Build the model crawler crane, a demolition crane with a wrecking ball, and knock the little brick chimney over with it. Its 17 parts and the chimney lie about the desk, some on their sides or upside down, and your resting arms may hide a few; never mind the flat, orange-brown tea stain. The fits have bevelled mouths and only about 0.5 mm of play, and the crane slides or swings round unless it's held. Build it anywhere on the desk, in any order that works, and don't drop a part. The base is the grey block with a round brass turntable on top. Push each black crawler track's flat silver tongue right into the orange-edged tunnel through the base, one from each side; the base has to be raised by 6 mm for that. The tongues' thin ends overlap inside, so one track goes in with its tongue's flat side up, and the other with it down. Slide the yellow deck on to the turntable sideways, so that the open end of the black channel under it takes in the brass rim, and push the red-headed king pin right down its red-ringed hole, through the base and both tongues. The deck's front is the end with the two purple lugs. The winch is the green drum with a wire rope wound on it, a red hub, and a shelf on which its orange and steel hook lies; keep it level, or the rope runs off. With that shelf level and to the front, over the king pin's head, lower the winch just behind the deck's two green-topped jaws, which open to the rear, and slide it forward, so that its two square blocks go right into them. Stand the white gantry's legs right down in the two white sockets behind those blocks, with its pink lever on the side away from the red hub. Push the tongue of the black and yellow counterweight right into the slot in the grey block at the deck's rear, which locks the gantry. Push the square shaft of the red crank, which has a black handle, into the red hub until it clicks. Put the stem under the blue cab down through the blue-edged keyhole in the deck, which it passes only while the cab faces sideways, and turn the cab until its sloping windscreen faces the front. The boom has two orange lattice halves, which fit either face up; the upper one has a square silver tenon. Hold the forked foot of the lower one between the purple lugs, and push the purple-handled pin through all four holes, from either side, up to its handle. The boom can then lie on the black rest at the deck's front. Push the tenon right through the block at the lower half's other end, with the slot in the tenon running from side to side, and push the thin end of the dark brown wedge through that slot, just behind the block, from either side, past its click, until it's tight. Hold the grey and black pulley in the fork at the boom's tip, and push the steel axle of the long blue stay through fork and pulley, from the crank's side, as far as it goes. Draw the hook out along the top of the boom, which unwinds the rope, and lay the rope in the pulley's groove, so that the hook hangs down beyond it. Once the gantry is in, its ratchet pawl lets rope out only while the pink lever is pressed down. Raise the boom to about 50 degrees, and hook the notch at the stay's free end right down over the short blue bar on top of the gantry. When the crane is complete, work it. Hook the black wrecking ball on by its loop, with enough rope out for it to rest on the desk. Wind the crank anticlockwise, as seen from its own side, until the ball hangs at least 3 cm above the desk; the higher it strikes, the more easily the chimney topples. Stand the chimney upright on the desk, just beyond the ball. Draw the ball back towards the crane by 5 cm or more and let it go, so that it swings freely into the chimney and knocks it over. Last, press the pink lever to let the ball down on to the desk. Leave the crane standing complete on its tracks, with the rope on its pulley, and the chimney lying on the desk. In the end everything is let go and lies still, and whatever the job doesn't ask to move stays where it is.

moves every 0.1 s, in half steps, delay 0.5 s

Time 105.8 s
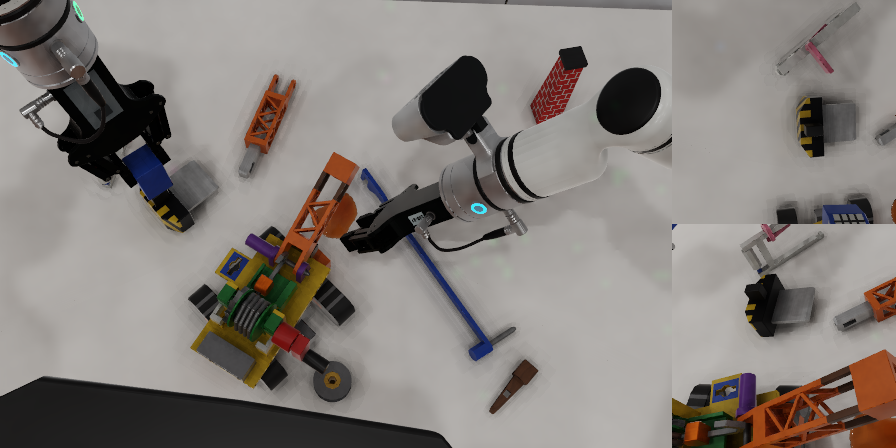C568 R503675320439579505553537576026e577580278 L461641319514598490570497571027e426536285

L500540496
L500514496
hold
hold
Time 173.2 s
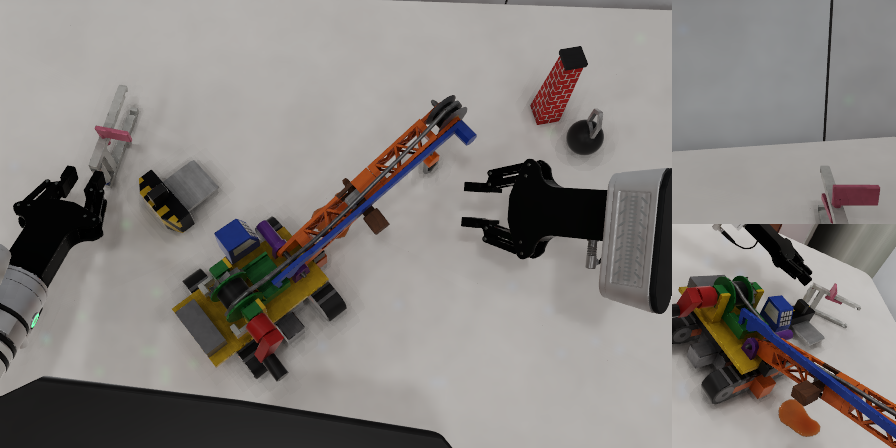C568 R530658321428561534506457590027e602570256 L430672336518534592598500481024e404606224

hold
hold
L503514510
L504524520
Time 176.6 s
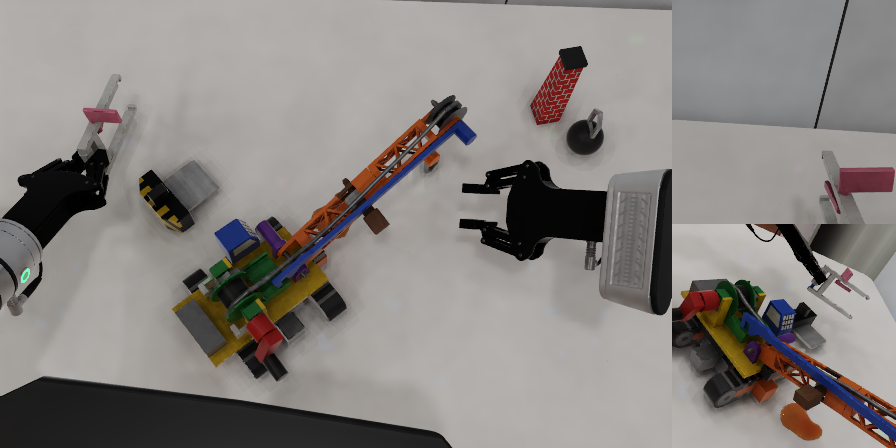C568 R530658320427560533505457590027e602570256 L435663339525552581596477485014e402605224

L543440458446496489490
L547444456444494491490
L551446453445494497490e506422616
L551444453444492501490e518416611
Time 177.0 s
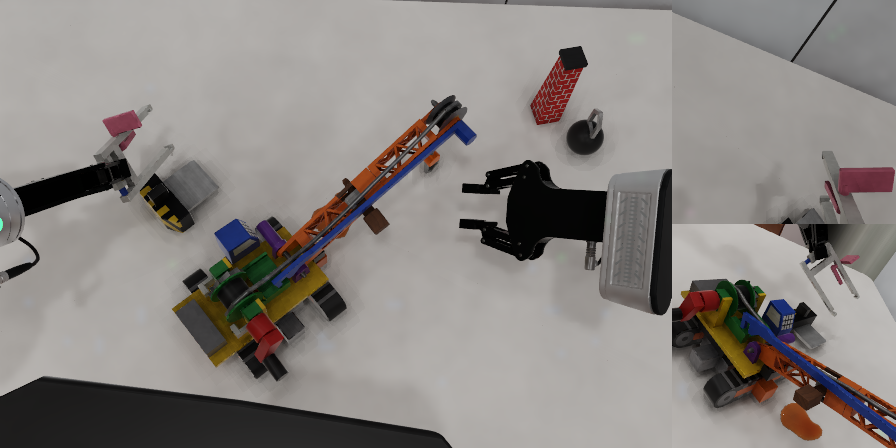C568 R530658320427560533505457590027e602570256 L446653327538577551588452507014e401602235

L549444456444490507490
L553448453445488513490
L560464446450486522490
L564478446453484530490
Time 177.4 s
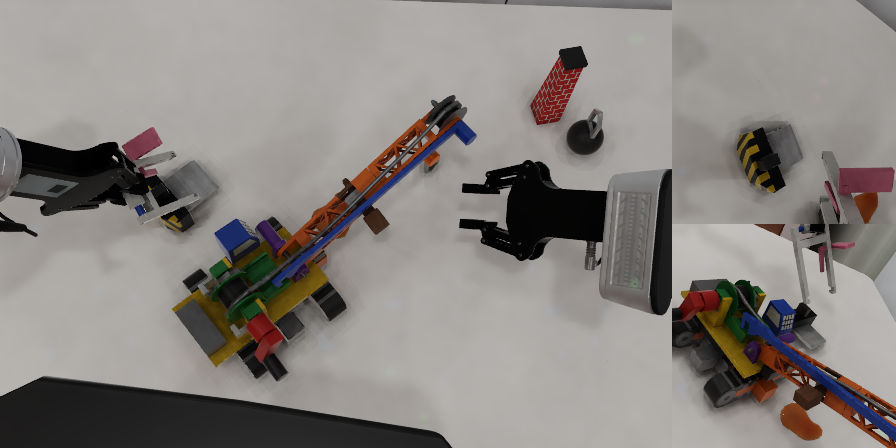C568 R530658320427560533505457590027e602570256 L455644316542589517583454533014e399590258

L550506462471490526490e574460541
L533530478488494520490e543482519
L518518496499496506490
L510504501
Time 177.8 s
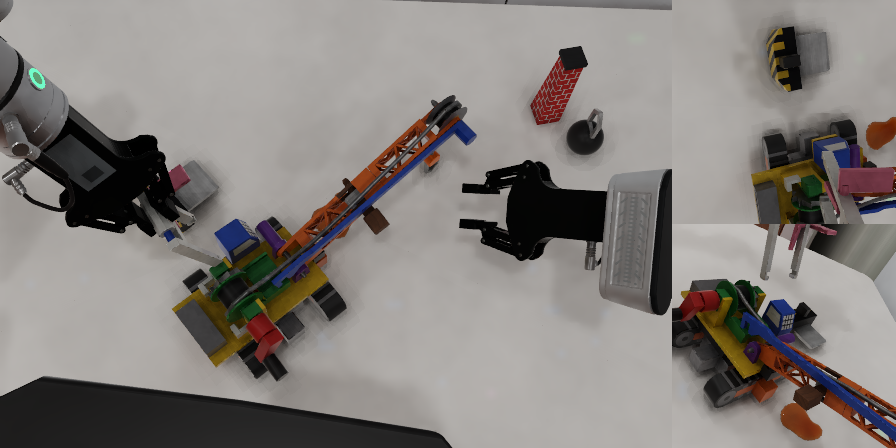C568 R530658320427560533505457590027e602570256 L464635305532593484580482558014e409577276

L502498502
L502498502
L502498504
L502498504
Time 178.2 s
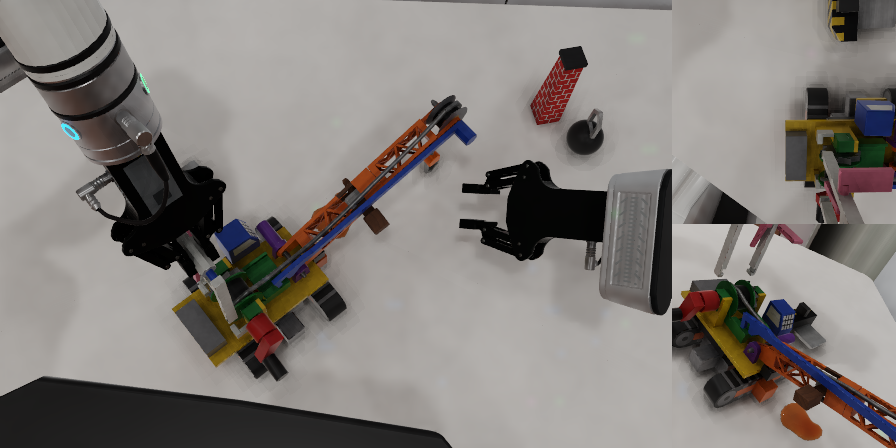C568 R530658320427560533505457590027e602570256 L471639299520594472577503564014e421571283

hold
hold
hold
hold
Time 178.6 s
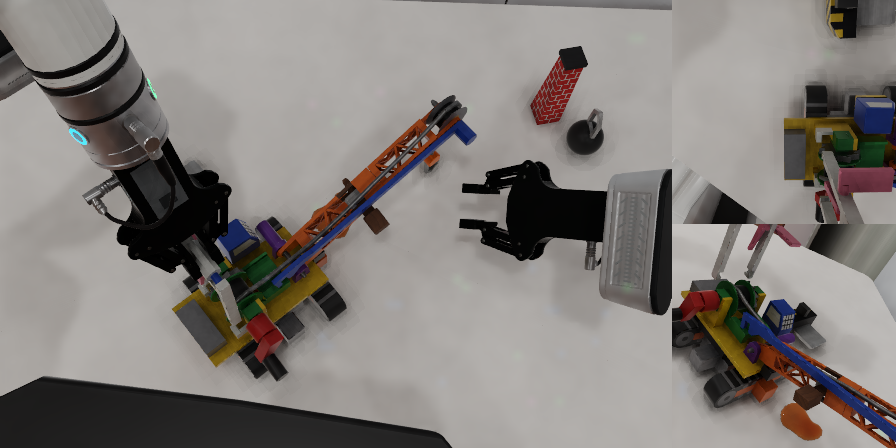C568 R530658320427560533505457590027e602570256 L471639299520594473577502564014e421571282

hold
L500504502
L499508504502500498490
L498510502
L498510500
L500510500
L500512498
L498514498
L498516498
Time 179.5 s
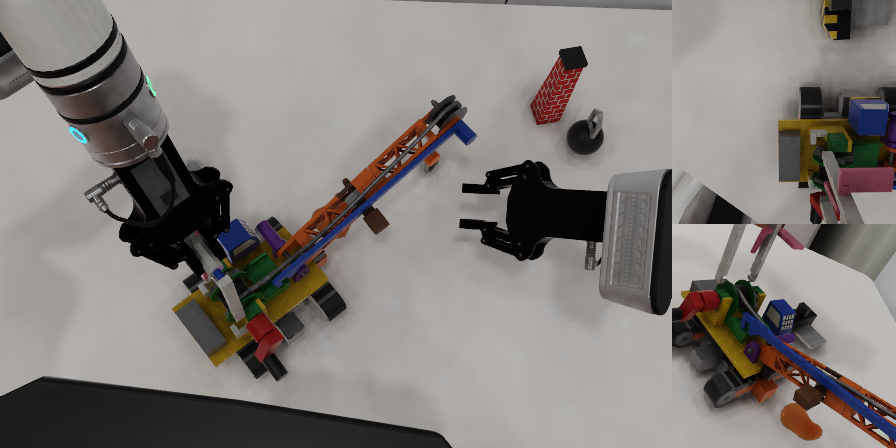C568 R530658320427560533505457590027e602570256 L471639300522594474577500564014e421572282

L500516498
L502516498
L502516498
L500516498
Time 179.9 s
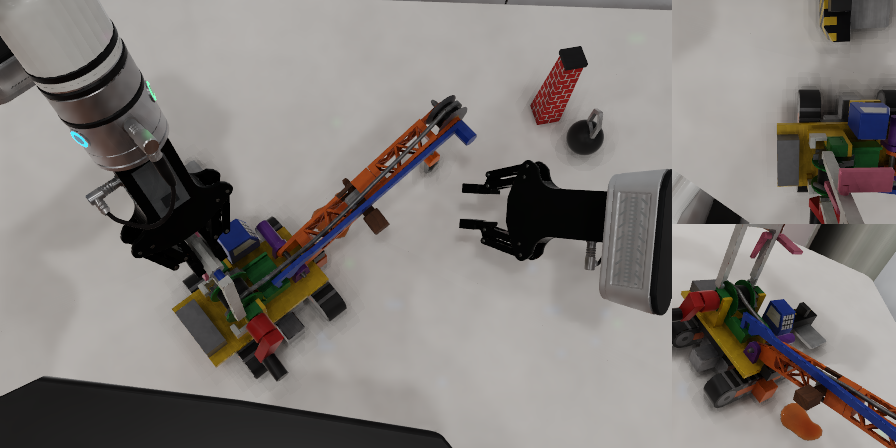C568 R530658320427560533505457590027e602570256 L471641300522594474577500563014e420573282

L500516498
L500516498
L502516498
L502516498
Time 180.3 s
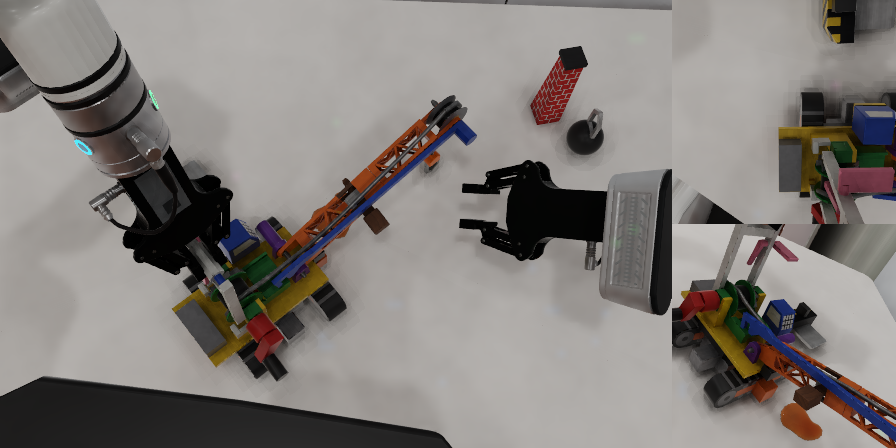C568 R530658320427560533505457590027e602570256 L471644300522594474577500564014e420574281

L500516498
L500516498
L500516498
L502514498
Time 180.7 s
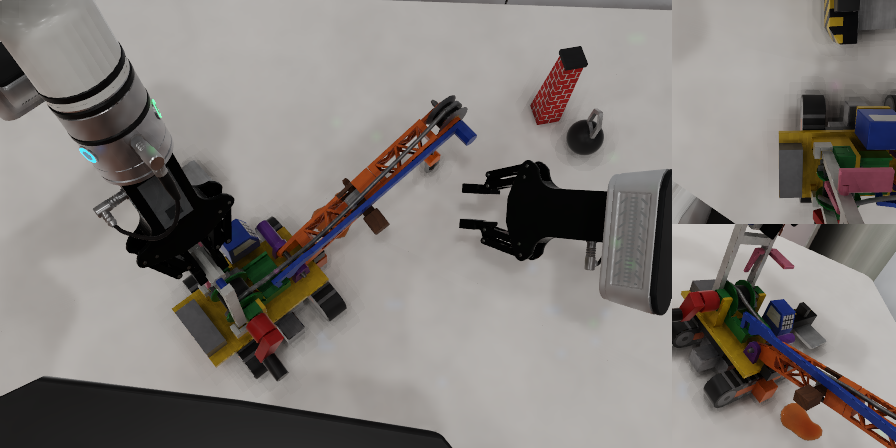C568 R530658320427560533505457590027e602570256 L471646300522594474577500564014e420575281

L502514498e498496500
L502514498e498496500
L500504502
hold
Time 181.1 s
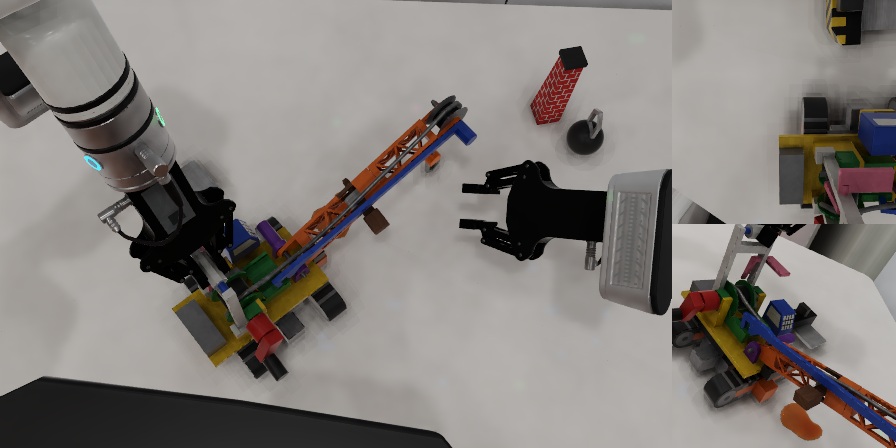C568 R530658320427560533505457590027e602570256 L471649300522594474577500564014e421576280

hold
hold
hold
hold
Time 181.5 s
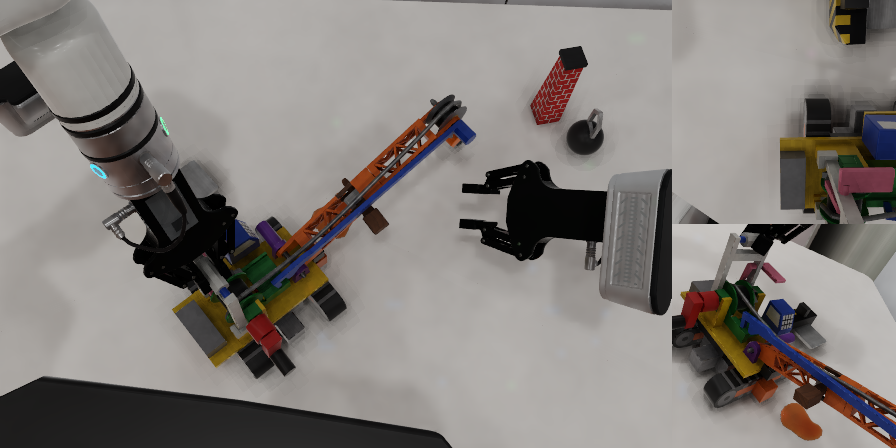C568 R530658320427560533505457590027e602570256 L471651299521594473577500564014e420576280

hold
hold
hold
hold
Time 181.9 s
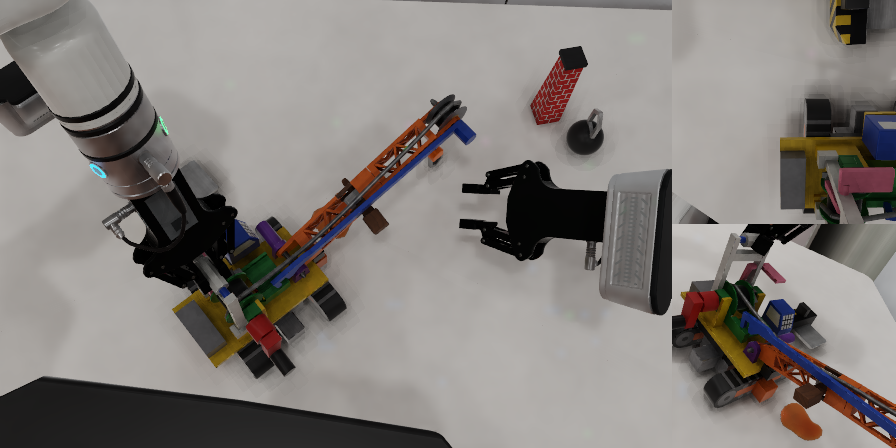C568 R530658320427560533505457590027e602570256 L471651299521594473577500564014e420576280

hold
hold
hold
L500500500500500500514
